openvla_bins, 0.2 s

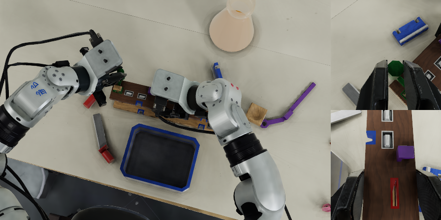R -13 -22 877, -68 0 73, 24 -94 23, 44. L -92 -77 854, 61 -16 77, 50 84 -22, 14. Camera 918, 0 -25 -97

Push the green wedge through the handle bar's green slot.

128 128 128 128 128 128 0 127 132 128 128 128 128 0
